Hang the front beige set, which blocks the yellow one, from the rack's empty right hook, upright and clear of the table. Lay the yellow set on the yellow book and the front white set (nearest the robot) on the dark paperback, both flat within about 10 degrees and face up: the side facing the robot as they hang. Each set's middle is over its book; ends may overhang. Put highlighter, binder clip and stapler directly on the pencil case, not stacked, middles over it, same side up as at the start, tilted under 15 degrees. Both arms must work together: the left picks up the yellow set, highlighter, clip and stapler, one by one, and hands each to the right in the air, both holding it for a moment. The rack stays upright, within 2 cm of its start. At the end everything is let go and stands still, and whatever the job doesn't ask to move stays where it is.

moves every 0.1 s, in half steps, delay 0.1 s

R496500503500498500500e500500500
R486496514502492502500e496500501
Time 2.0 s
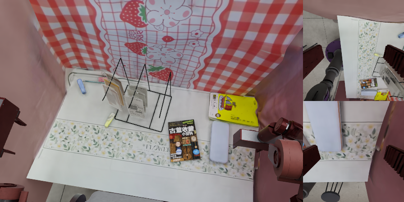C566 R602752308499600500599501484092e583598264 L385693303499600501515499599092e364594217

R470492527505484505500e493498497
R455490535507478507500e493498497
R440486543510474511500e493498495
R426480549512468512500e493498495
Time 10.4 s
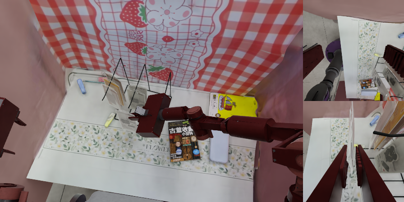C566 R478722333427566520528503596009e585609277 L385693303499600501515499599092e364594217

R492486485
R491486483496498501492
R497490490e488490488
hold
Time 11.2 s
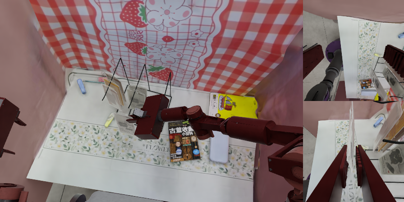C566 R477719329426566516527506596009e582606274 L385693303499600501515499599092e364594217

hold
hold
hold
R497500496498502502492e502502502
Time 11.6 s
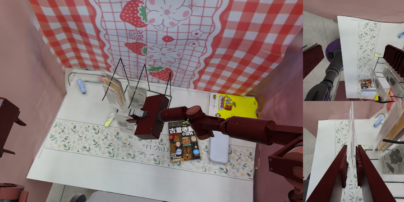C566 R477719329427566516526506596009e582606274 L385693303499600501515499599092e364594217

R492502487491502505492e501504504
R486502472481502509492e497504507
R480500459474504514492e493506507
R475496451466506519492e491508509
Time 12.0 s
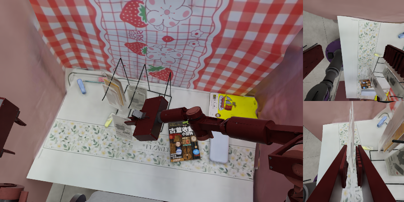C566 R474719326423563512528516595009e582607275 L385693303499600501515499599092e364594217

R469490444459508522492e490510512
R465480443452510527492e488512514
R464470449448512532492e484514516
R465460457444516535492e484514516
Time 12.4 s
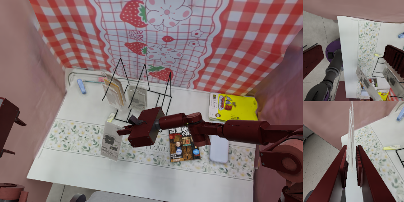C566 R467715314412548499527552581009e580609278 L385693303499600501515499599092e364594217

R467448469441518537492e482514517
R474440486441520539492e482516517
R485436506442524543492e481518519
R498432527442528545492e481520519
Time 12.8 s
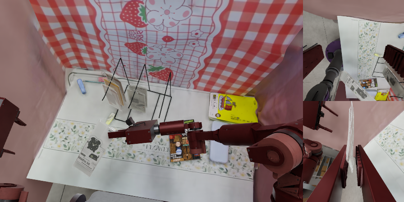C566 R461703309402518497515588546009e576613281 L385693303499600501515499599092e364594217

R515434546444532547492e480520517
R531440562451534548492e478520517
R549450574454536547492e479522519
R569458583458540547492e480522517
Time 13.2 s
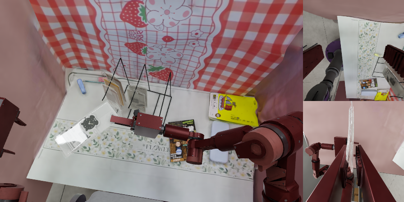C566 R466688321404485521486599506009e571617285 L385693303499600501515499599092e364594217

R587468584464542546492e478522515
R603480580470542543492e478522515
R616488570476542540492e480522515
R624494556481544535492e480520513
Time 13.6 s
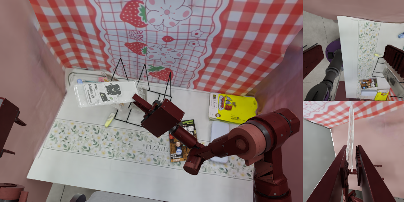C566 R487682338425464556452587492009e567622289 L385693303499600501515499599092e364594217

R628496542489542532492e481520511
R627498528494540527492e482520513
R621498514497538523492e483518511
R609496500501534518492e485518508
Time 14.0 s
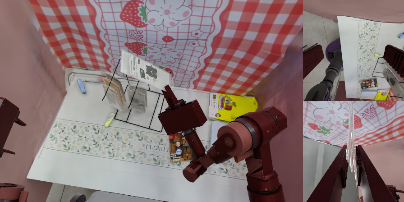C566 R514681346456455578432573504009e563626292 L385693303499600501515499599092e364594217

R598496492502532514492e485516508
R583494486504528512492e487514508
R568494484505522507492e489512506
R554494484505516505492e491510505
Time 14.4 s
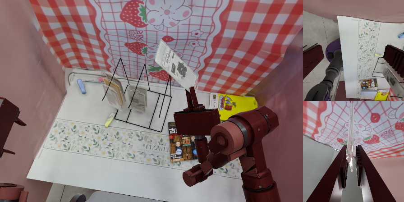C566 R535680344480450584427565522009e560629293 L385693303499600501515499599092e364594217

R536496486505512503492e494508503
R519498491502508502492e496504503
R506500497e498500500
hold
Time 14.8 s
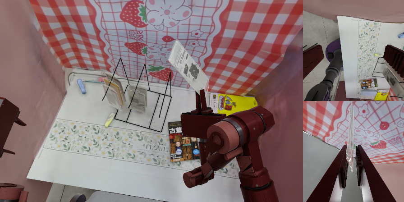C566 R542679342488447584428563529009e559630294 L385693303499600501515499599092e364594217

hold
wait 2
R503518504494504501492e503510508
R510570511480516503492e514542528
R520638513460532504492e528584550
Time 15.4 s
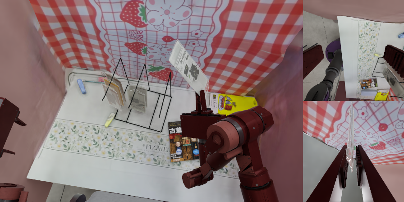C566 R542683342491450586428564529009e560634296 L385693303499600501515499599092e364594217

R524696500442544505492e537620561
R522734472426550503492e541648561
R515748437415548502492e543660546
R504734404413542501492e539662531
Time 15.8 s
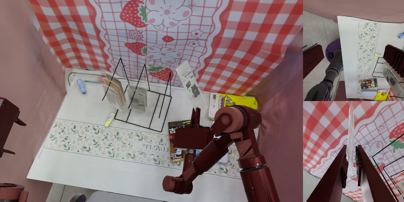C566 R547726339522495597436574518009e567658307 L385693303499600501515499599092e364594217

R493698388419532500492e532646513
R490650394433524500492e523616503
R492586430458514500492e514570498
R496530472484506500492e506526499
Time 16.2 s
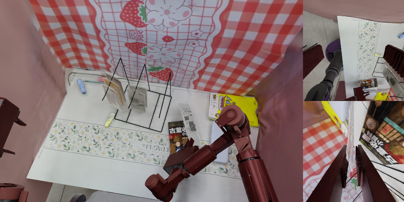C566 R545764318543544579437577490009e573686310 L385693303499600501515499599092e364594217

R499506496
R500500500
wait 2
R500508500
R500518498
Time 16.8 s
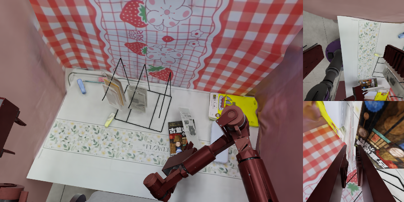C566 R545766316544548576437577488009e574689310 L385693303499600501515499599092e364594217

R500520498
R498520498
R498512498500500500532
R500504498500498500532
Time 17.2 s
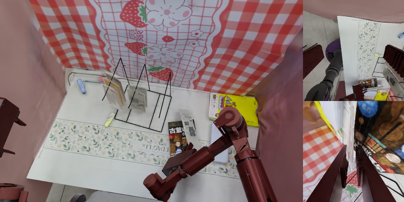C566 R545770316545547576437577489016e573691310 L385693303499600501515499599092e364594217

R500500500500500502516
hold
hold
hold
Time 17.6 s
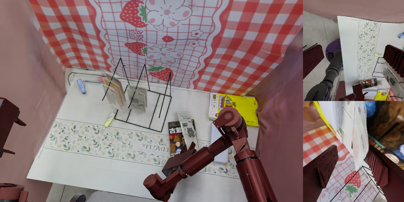C566 R545770316544547576437577489040e573692310 L385693303499600501515499599092e364594217

R496504503487494494500
R494510503472488488500
R494510503468488489500
R492510503468488489500
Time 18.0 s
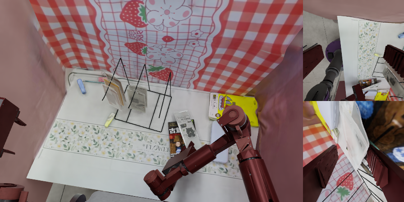C566 R544772316543555572443578474040e575688310 L385693303499600501515499599092e364594217

R492510503468488489500
R495510505468490489500
R494508501470492490500e530494500
R491506497474492492500e524502498
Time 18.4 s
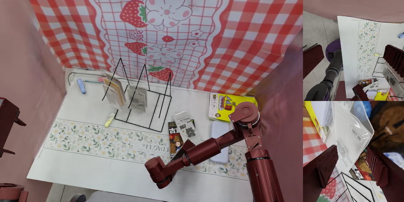C566 R542774316542568560454573450040e580682310 L385693303499600501515499599092e364594217

R488504490487496496500
R485500484
R490500487
R492498489
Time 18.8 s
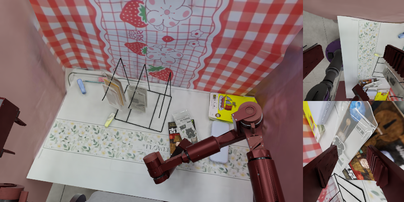C566 R540775315543572555457570443040e581683310 L385693303499600501515499599092e364594217

R490498485e498520498
R490500485e498524498
R490498487500500502484
R490496489500500502484
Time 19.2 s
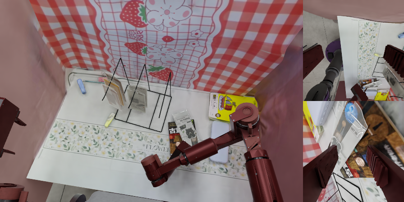C566 R539775312543572555457569443035e580686310 L385693303499600501515499599092e364594217

R493496491500500500495
R493496493
R493488491e498510498
R492480489e498506500
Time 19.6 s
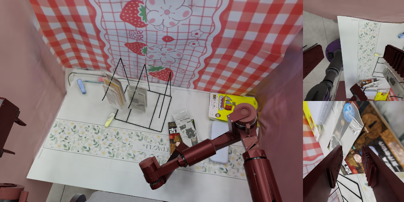C566 R537774310542572555456570443026e578687310 L385693303499600501515499599092e364594217

R490480489
R490478489
R495488493
hold
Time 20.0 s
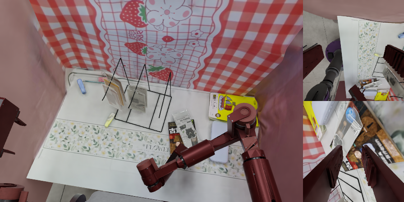C566 R535770308542572555456569443026e577687310 L385693303499600501515499599092e364594217

hold
hold
L509508509505500505500e530490498
L528528528516500516500e600476495
L536542539524500523500e651472494
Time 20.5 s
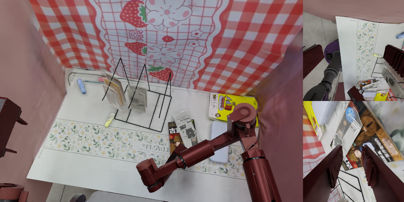C566 R535769307542572555456569443026e577687310 L387695305496600505515496599092e369593217

L523536531519500519500e627484495
L508516511507500509500e555496500
hold
hold
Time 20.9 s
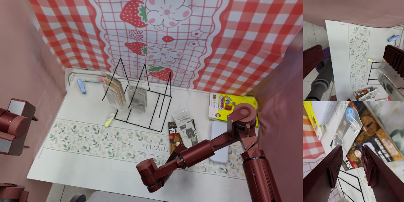C566 R535769307542572555456569443026e577687310 L391700310486598516517487598092e389590216

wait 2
L503498506498500502500e503496510
L509494523497504507500e507490531
L521488545497512509500e507484560
L536486563496516511500e509480586
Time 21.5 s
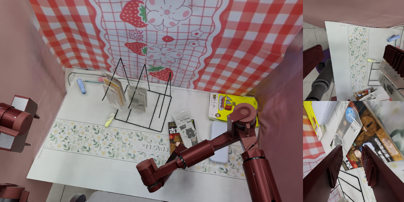C566 R535769307542572555456569443026e577687310 L393699313483598515519489597092e390588222

L551490581492518513500e515480613
L570498593492522513500e516486635
L588506600493524509500e516498645
L602516604493524505500e517510655
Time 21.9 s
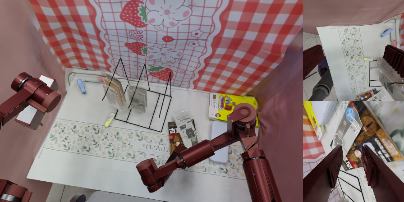C566 R535769307542572555456569443026e577687310 L406697332476596514535495594092e393586246

L610528601492520501500e518524659
L613538594491516495500e517538655
L610542585491512493500e514550646
L600546574491508491500e512556632
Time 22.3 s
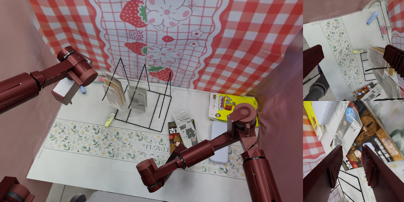C566 R535769307542572555456569443026e577687310 L429702353479597512548499588092e396591277

L584546562492504489500e508558610
L564540551495502491500e505554588
L546532538495500493500e503544564
L525520520e504526538
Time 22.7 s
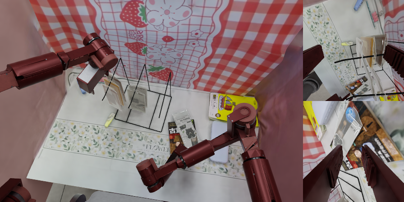C566 R535769307542572555456569443026e577687310 L446711366486599508550500586092e398602299

L509508505e502510514
hold
hold
hold
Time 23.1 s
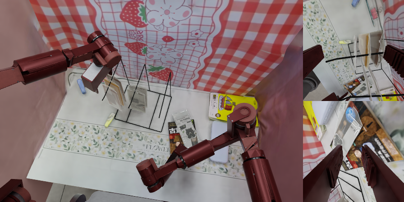C566 R535769307542572555456569443026e577687310 L448713368487599507550500587092e398605303

hold
L500500500500500500460
L500500500500500500460
L500500500500500500460
L498500500500500500465
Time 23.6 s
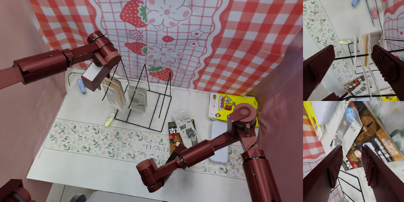C566 R535769307542572555456569443026e577687310 L448713368487599507550500587048e398605303

L500500500500500500482
L500500500500500500494
hold
hold
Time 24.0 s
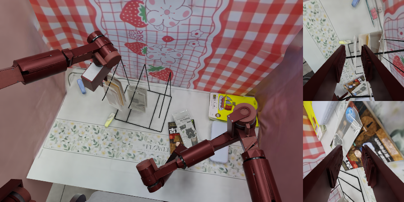C566 R535769307542572555456569443026e577687310 L448713368487599507550500587023e398605303

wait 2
L501510504500496500500
L501520506500492500500
L498524502
L496524501
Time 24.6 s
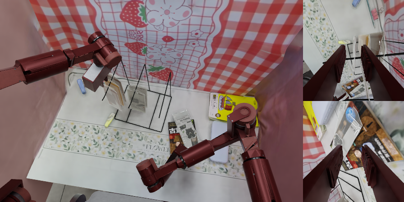C566 R535769307542572555456569443026e577687310 L448715369487599507547500588022e399606304

L496524501
L498522502
L498512500
L498512500
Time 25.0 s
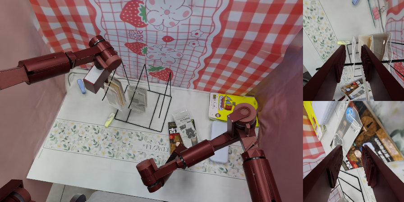C566 R535769307542572555456569443026e577687310 L448719369487599507547500588022e399607306

L498516502
L498516500
L498514500
L498514500
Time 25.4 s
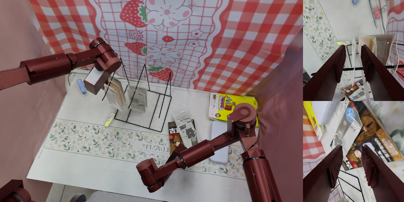C566 R535769307542572555456569443026e577687310 L447722369487599507547500588022e399608307

L498512500
L498510500
L498510500
L498510500
